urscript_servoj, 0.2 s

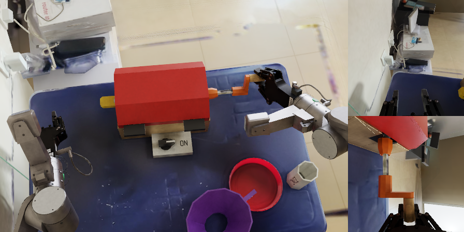R joints 79 62 -118 -90 8 3 -12, 566 -254 110, 81 37 -46, 50 -3 86, 17. L joints 2 24 19 -116 -41 35 45, 506 260 146, 89 16 -43, 18 -98 0, 41. Camera 153 12 988, 36 -5 -93, -14 -99 0
servoj([1.3735, 1.0846, -2.0644, -1.5713, 0.1333, 0.0542, -0.2116]) # right
rq_move(192) # right
servoj([0.0372, 0.4217, 0.3257, -2.0302, -0.7096, 0.6128, 0.7872]) # left
rq_move(105) # left

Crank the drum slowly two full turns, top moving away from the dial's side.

servoj([1.3504, 1.0405, -2.0593, -1.5081, 0.1442, 0.0295, -0.2225]) # right
rq_move(235) # right
rq_move(102) # left
